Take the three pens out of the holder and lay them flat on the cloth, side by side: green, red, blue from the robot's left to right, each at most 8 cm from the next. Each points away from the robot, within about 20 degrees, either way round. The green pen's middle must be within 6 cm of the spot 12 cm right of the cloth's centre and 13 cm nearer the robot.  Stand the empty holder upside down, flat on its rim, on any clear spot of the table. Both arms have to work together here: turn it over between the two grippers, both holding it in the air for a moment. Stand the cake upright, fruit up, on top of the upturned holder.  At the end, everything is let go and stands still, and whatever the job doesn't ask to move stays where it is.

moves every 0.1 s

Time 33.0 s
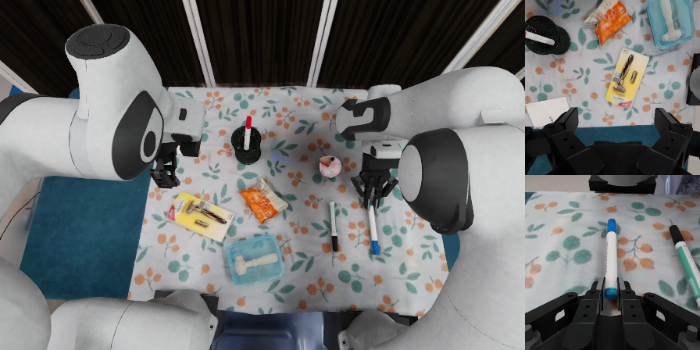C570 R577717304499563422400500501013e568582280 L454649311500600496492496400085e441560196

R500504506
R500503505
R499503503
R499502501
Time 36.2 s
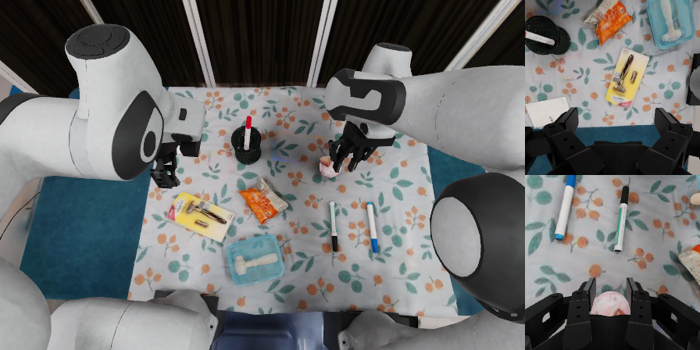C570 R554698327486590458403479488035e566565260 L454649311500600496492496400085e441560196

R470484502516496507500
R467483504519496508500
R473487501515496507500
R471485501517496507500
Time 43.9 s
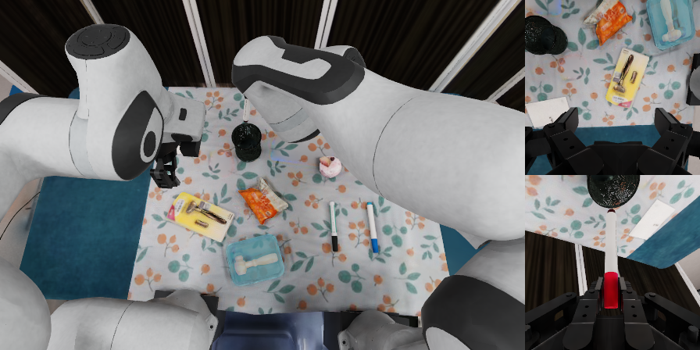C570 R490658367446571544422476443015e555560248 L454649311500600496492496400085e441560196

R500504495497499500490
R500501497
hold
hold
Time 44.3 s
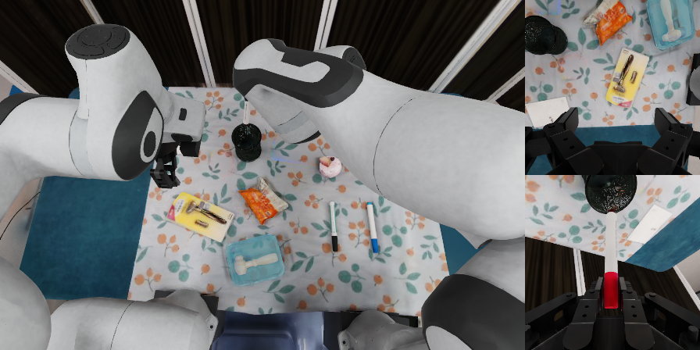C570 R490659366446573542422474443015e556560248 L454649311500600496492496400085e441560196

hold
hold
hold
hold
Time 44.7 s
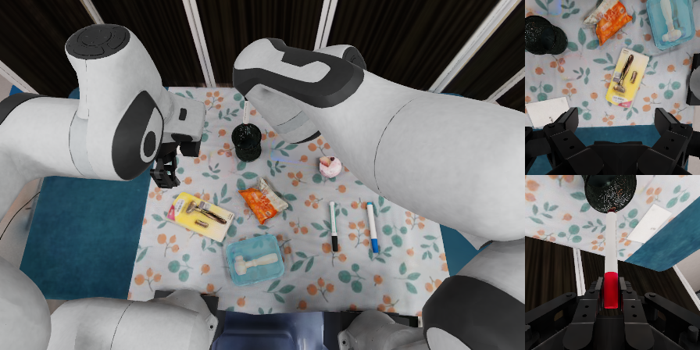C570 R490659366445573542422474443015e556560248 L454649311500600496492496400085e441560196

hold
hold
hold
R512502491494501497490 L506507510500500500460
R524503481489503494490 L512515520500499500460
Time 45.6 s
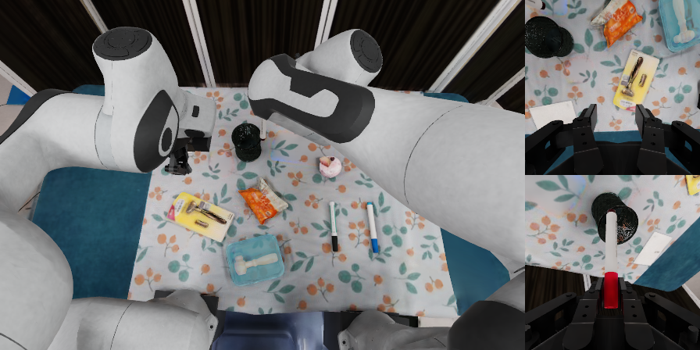C570 R501661357455584529417472451015e559557241 L457656317499600497492497400040e443557205

R530502471486506493490 L523521535500498499492
R531504471485506492490 L523521537
R528504475487505493490 L522519534500497499500
R529507475487505492490 L523520535500497499500
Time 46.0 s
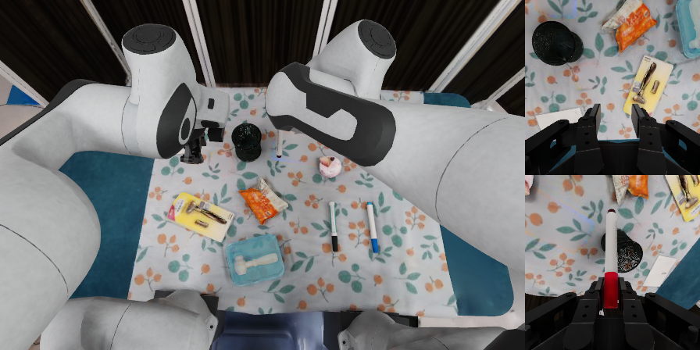C570 R509663349462591518413472460015e561555236 L461661324499600497492497400036e444554215

R530510475486505492490 L524521536501497499500
R527510478487505493490 L522520534501497499500
R527513478487505493490 L523521535500497499500
R527516478487505493490 L523522536500497499500
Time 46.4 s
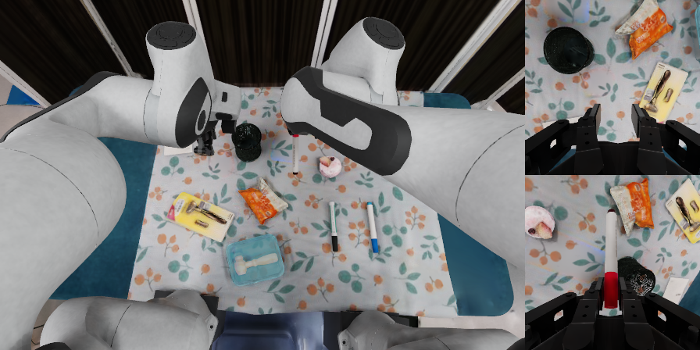C570 R520667340471596503408474470015e563555234 L467667332499600498494498400036e446553228

R526518479487504493490 L522521535
R526520479487504493490 L522522536
R526522480487504493490 L522522536501497499500
R526524481487504493490 L522522536
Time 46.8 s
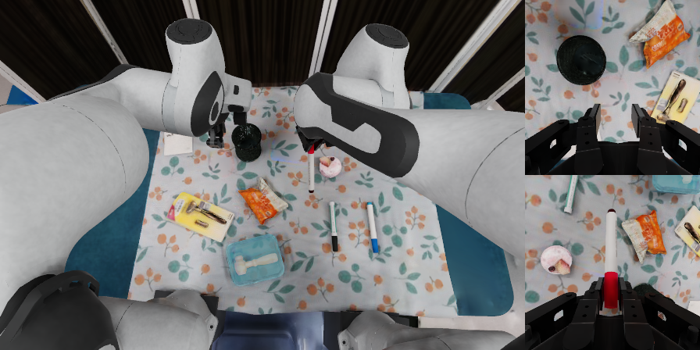C570 R530673331479597490405477478015e564555234 L472673340500600498495498400036e448553239

R526526482486504493490 L522523536
R526528483486504492490 L521523537
R524529484486504493490 L520523537501498501500
R524529484486504493490 L520523537
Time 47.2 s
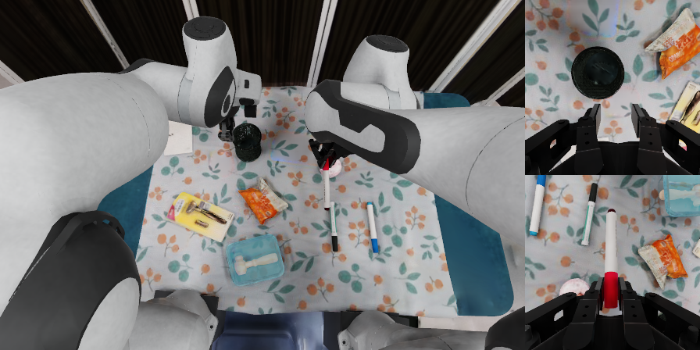C570 R539680322486596475403482486015e565556238 L477679347501600498496498400036e450555250

R524530484486504493490 L520524538502498501500
R524529484486504493490 L520523537502498501500
R525530484486504493490 L519524538
R525530484485504493490 L519524538
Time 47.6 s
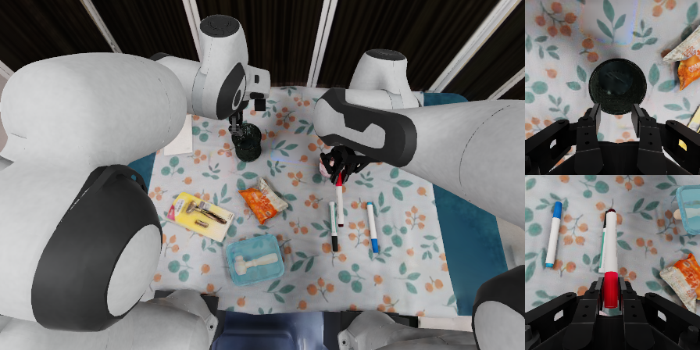C570 R549688313492591460401489493015e565557243 L482685355501600498498498400036e452559260

R524530485485504493490 L519524538
R523532487486504493490 L515518530
R523534489487503494490 L510512522
R522535490487503494490 L506507515
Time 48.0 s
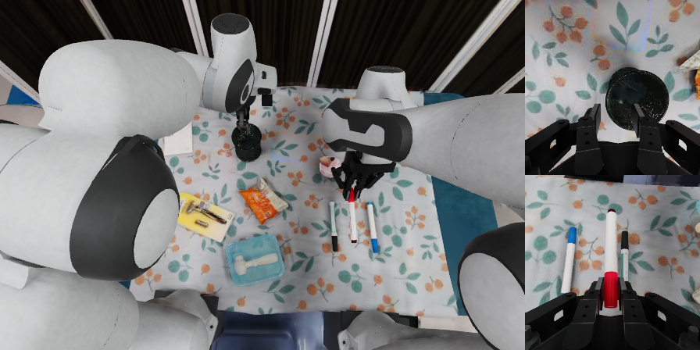C570 R558696305497585447400496499015e566560250 L485690361501600498498498400036e454562268

R514527498491502496490 L504503511502499502500
R509531502494501498490 L503501508
R504533506 L503501504
R503535507 L502501502
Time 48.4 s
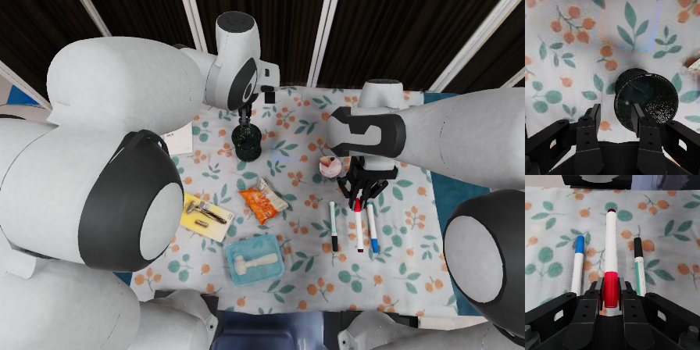C570 R562703300499580440400500502015e566563257 L486690363499600499499499400036e454563270

R502536509500499500490
R502534510
R500527512
R499524514
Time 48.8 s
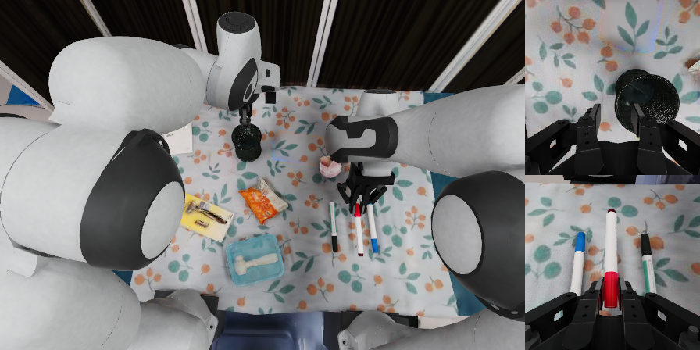C570 R564709298499579438400501502015e566566261 L487690364499600499499499400036e454564270

R498522515503499501490
R497521515503499501490
R497521515503499502490
R497522515503499502490
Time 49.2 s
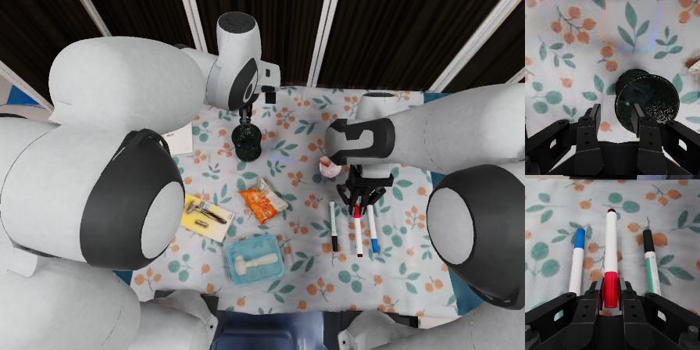C570 R564712298500579438400501502015e566567264 L487690364499600499499499400036e454564270

R497522515503499502490
R497521515503499502490
R496518515503499502490
R496515515503499502490
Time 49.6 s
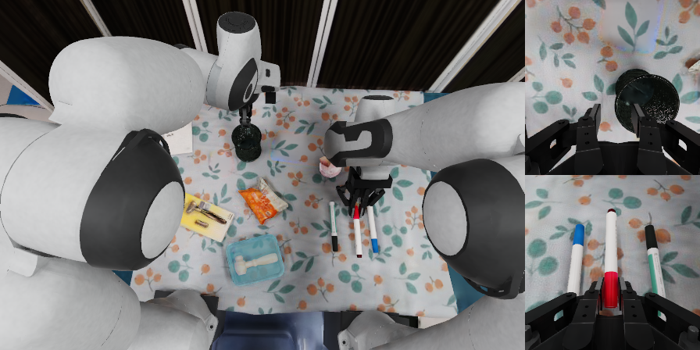C570 R565715298500578438400501502015e566569265 L487690364499600499499499400036e454564270

R496513515503499502490
R496512515503499502490
R495511515503499502490
R496510512503499502490
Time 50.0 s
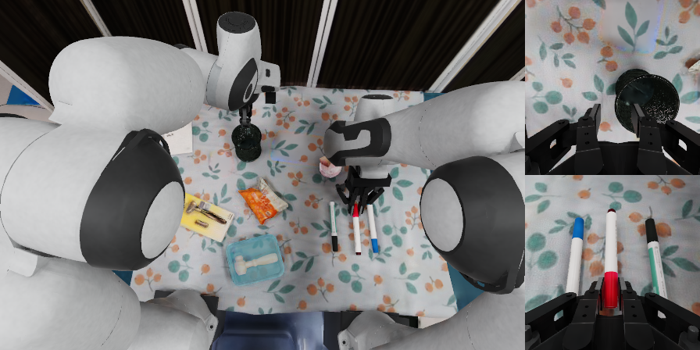C570 R565716300500580440400501502015e566570266 L487690364499600499499499400036e454564270

R496508508
R496505503
R496501501
R496499500
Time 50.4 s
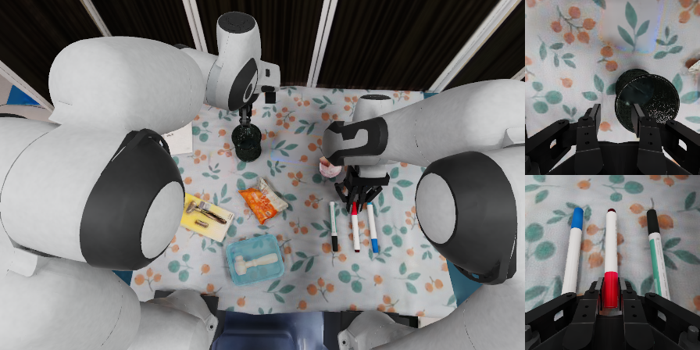C570 R565718302500580440400500501015e566571268 L487690364499600499499499400036e454564270

R496498499
R497498499
R498498499
R499498499
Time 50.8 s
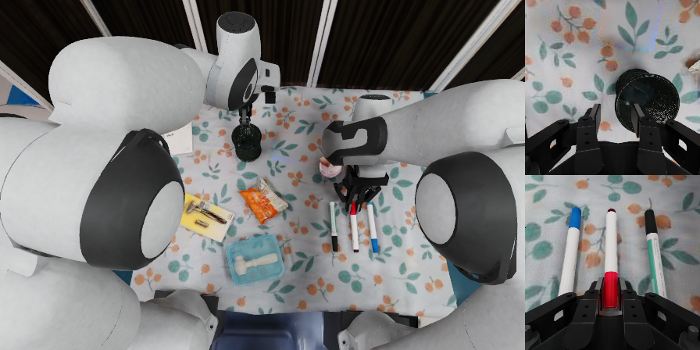C570 R564718302499580440400500501015e566571268 L486690364499600499499499400036e454564270

R500498499
hold
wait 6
R500500498
hold
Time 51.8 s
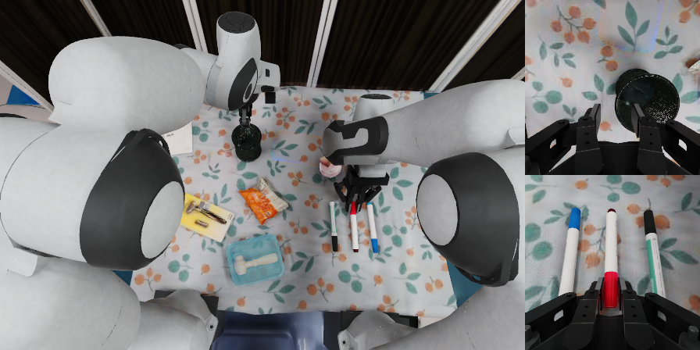C570 R564718302499580441400499502015e566571268 L486690364499600499499499400036e454564270

hold
hold
hold
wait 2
R501500500500500500520 L500510499
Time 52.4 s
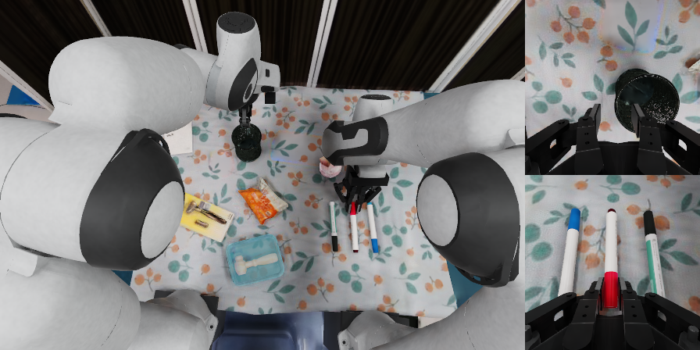C570 R564718302499580441400499502015e566571268 L486690364499600499499499400036e454564270

R501500500500500500520 L499521499
R501500500500500500520 L500531499
R500500500500499500511 L500539501
L500532503
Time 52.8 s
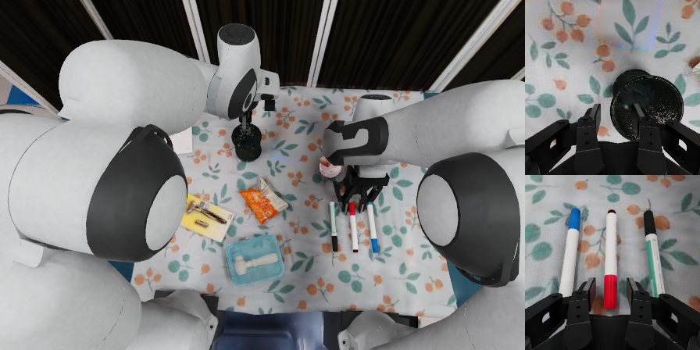C570 R564718302498580441400499502036e566570268 L486695362499600500498500400036e454565272

L500522504
L500512506
L500505506
L500503507
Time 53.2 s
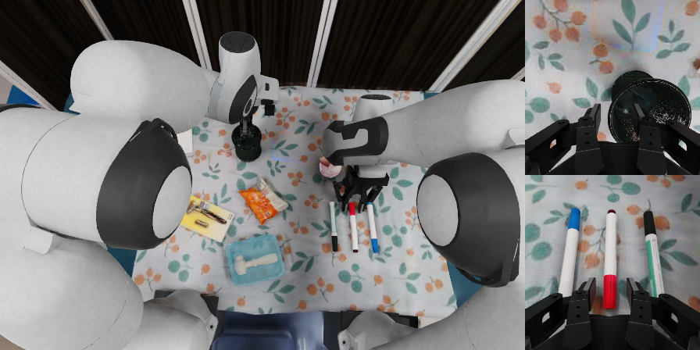C570 R563718302499580441400499501036e566570268 L486700362500600499497499400036e455566274

L499503506
L500503506501498500464
L501503505500499500464
L501503504500499500468
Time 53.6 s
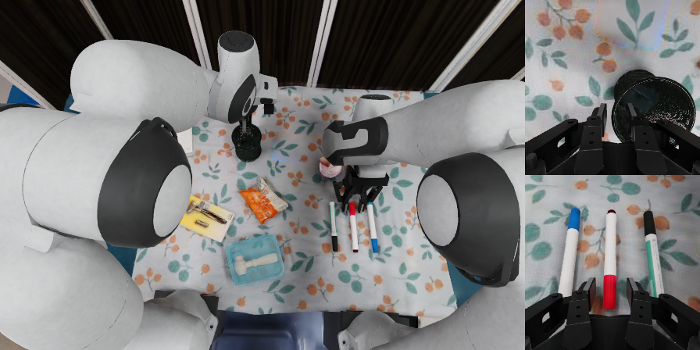C570 R563718302499580441400499501036e566570268 L486700363500600500499500400018e455567275

L502503502500500500477
L502502501500500500487
L501501500500500500495
L501501499500500500495
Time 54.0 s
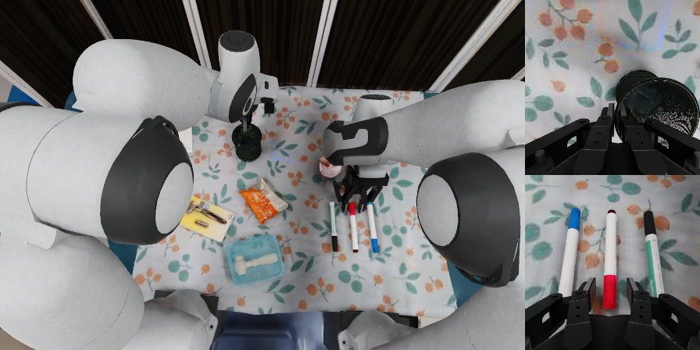C570 R563718302499580441400499501036e566570268 L486701363500600500499500400005e455567275

L501501499500500500495
hold
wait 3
R500477508 L502480499500500492495
R499454516501499501500 L503459499500500484495
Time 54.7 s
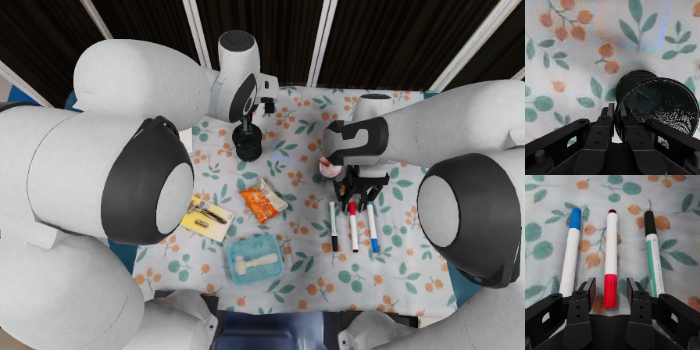C570 R564716303499581441400499501036e566569266 L487700364502600500500500400005e455567275

R496441521504493505540 L508450496500501476495
R494435524507487508540 L509445493501502473495
R492443521510482511540 L512453486500502473495
R490454516510480512536 L517463479500503473495
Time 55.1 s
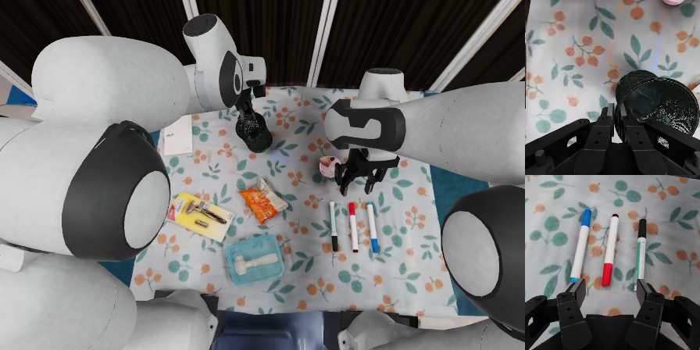C570 R562700311500586449401492487062e566563256 L490689366527596500502500400005e450564270

R490464510510479512527 L522472475500504472495
R491470507510479512518 L524477474501504472495
R492473508511479513509 L525479475501504472495
R492474510512479514500 L525478477502503472495
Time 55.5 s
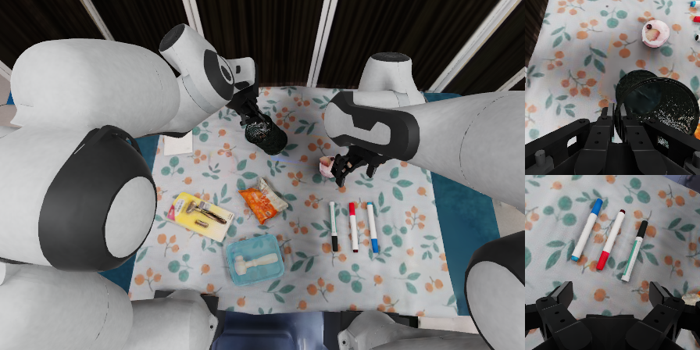C570 R559691315500591459408484464085e566558246 L498686361552585499501498400005e448562268

R491473511512480514500 L525476479502503471495
R489472512512480515500 L525475480503503471495
R488472512512480515500 L526475482504502470495
R488472512513481516500 L526475483504502470495
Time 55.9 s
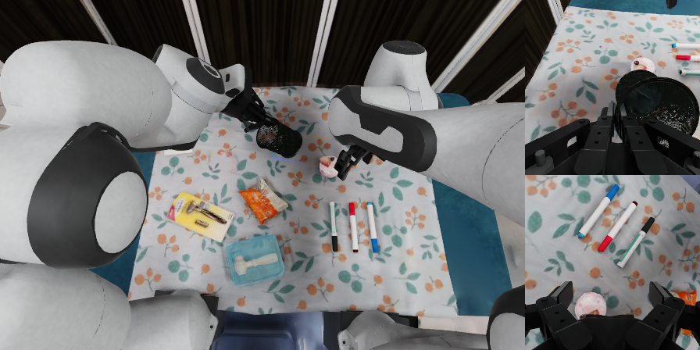C570 R556682320496596471422479442085e567556238 L505682356573569498501496400005e446562269

R488472512513481516500 L527476484504502470495
R488473512513481516500 L527477486504502470495
R489473512512480515500 L527478488505501469495
R489473513512480515500 L528477489505500469495
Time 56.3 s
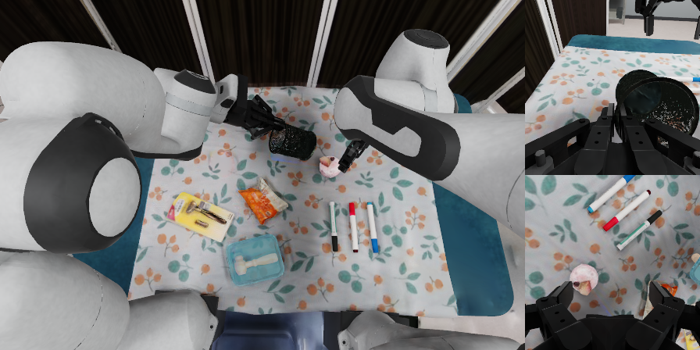C570 R553674324488598482439478424085e567554231 L512679351588547497499495400005e443564272

R489473513512480515500 L527477490505499468495
R490472514513481516500 L527476491505499468495
R490472514513481516500 L526475492506499468495
R490472515513480516500 L525475494506498468495
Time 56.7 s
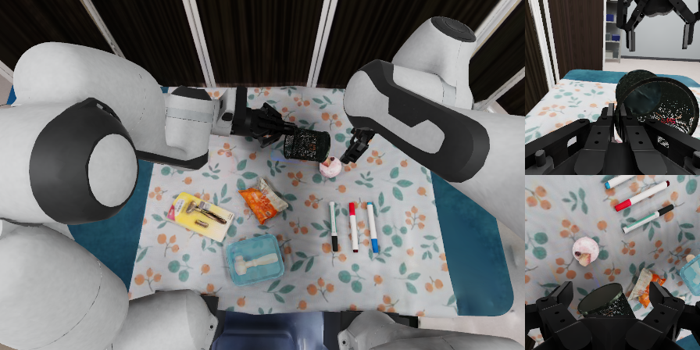C570 R550666328477597491460482410085e568553226 L520677346598522496497495400005e440568278

R489472515513480516500 L517477498506497475495
R488471516513480516500 L510479503506497483495
R487471518512480516500 L504480507506497489495
R486472517511481515500 L501478509506497492495
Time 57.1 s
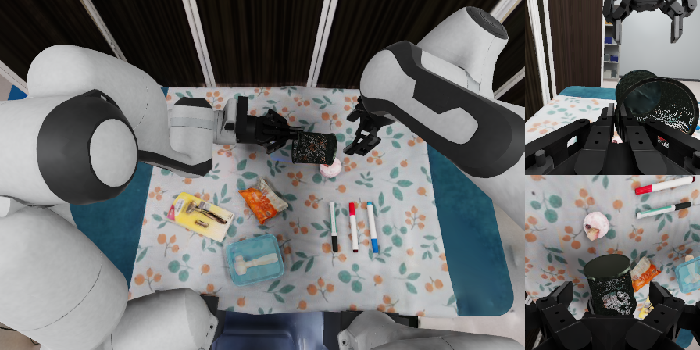C570 R548658332466594499482492402085e569553222 L523677344599510496496494400005e438572282

R488478513508485512500 L501477510506497493495
R487489509504489509500 L501477509506497493495
R486498506502493507500 L501482506505498495495
R485504504501494507500 L500489502503498497495
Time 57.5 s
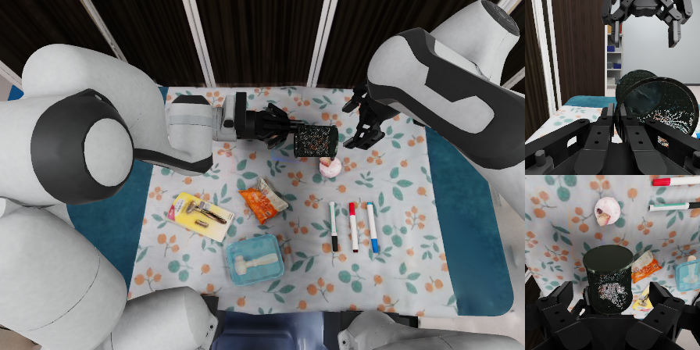C570 R545655334460592501494498400085e570553222 L523672347600504498498499400005e437572282

R486506504500496506500 L500494500
R488509505500497505500 L500497498
R490509506500497505500 L500499496
R490510507501498505500 L499500496
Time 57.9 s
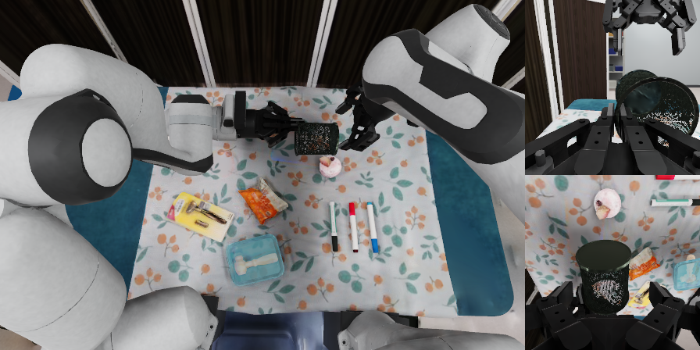C570 R542657334458591500498499400085e569553224 L523671347600503499499500400005e437572282

R491509508501498505500 L499500496
R493507507501499504500 L499500497
R495505507500500503500
R496503506500501503500
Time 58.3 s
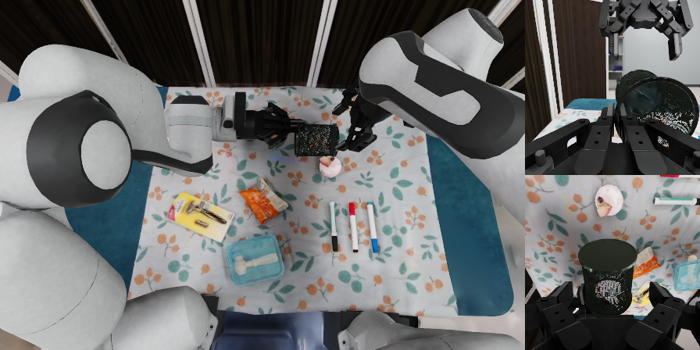C570 R541658335457590500500499400085e569553225 L523671346600503499499500400005e437571281

R496502506500501503500
R496502506500501503500
R496502506500501503500 L499502501
R497502505 L499502501
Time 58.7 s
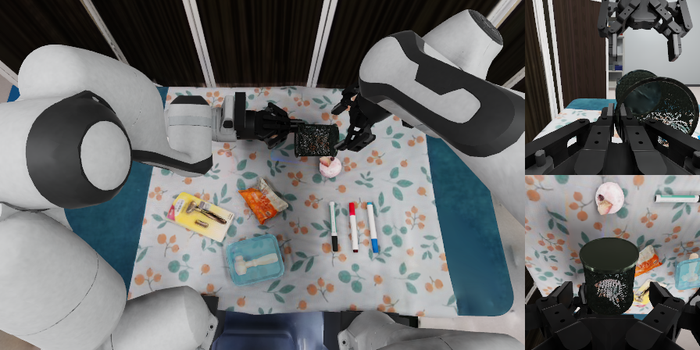C570 R541659335456590500499500400085e569553226 L523671346600503499499500400005e437571281

R498501505
R499500504
R499499504
R500498503
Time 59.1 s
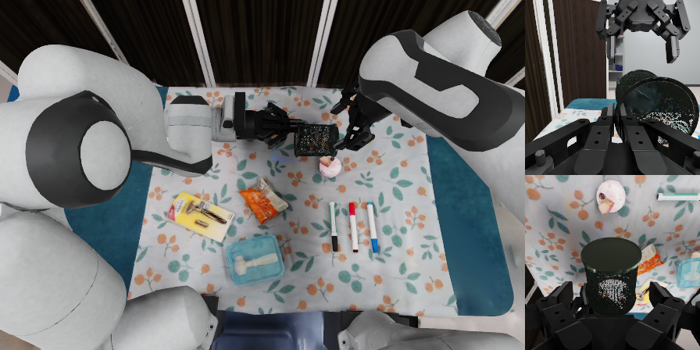C570 R540659336455589500499500400085e569553227 L523671346600504499499500400005e437571281

R500498501
hold
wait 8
R496509498
R493516498500499501500
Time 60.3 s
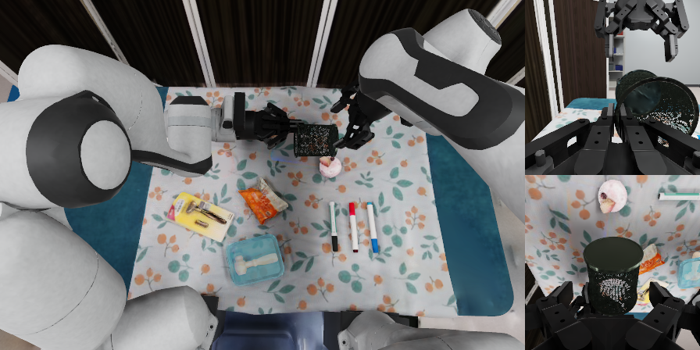C570 R540659337455589500499500400085e569553227 L523671346600504499499500400005e437571281

R491521498
R492521499
R493520501
R494517502
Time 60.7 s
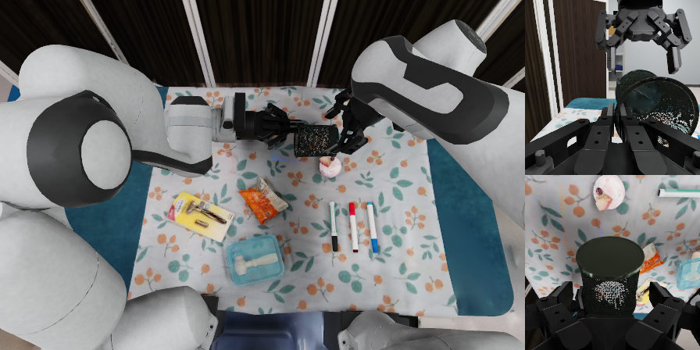C570 R538664336453588498500498400085e568554230 L523671346600504499499499400005e437571281

R494514502
R495513502
R495513502
R495513502
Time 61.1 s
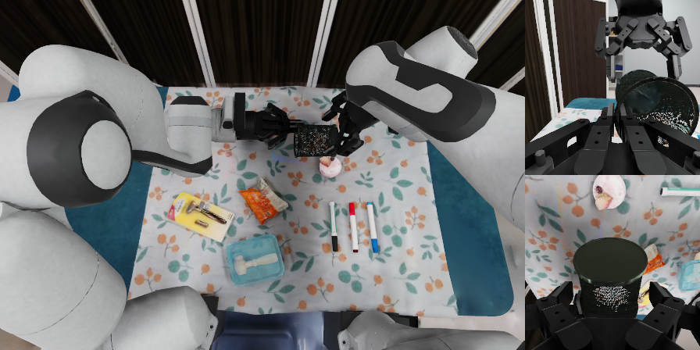C570 R536667336453588498500498400085e568554232 L523671346600504499499499400005e437571281

R495512501
R496509501
R497507501
R498505502
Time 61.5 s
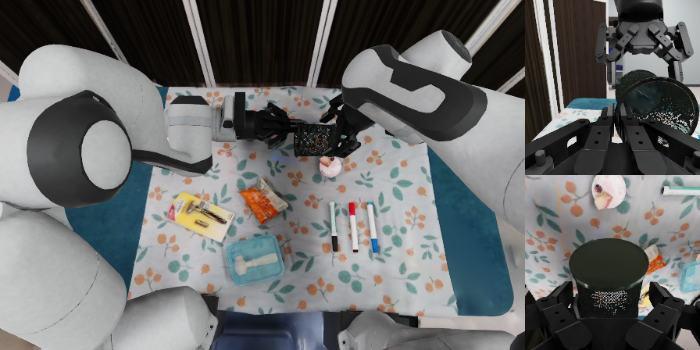C570 R536669336453588498500498400085e568554233 L523671346600504499499500400005e437571281

R498504502
R498504502
R498504502
R499504501
R500503500
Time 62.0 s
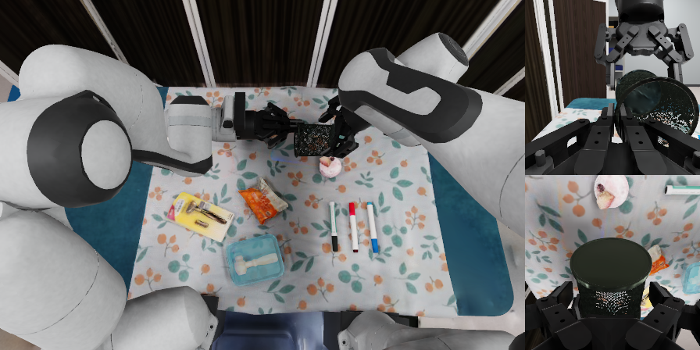C570 R535670336454589500500500400085e567554233 L523671346600504499499500400005e437571281

hold
hold
hold
hold
